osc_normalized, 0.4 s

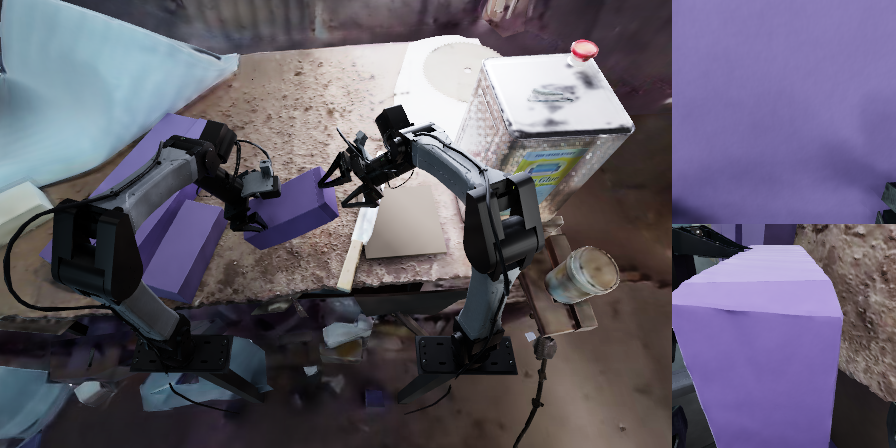R 305 -26 185, -19 85 -49, 6 -49 -87, 98. L 286 136 135, -1 -55 -84, -99 -9 7, 87. Camera -170 -34 885, 49 1 -87, 1 -100 -1

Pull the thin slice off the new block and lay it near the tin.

[-0.010, 0.047, -0.031, 0.001, 0.005, -0.001, -1.00, 0.000, 0.000, 0.000, 0.000, 0.000, 0.000, 0.05]
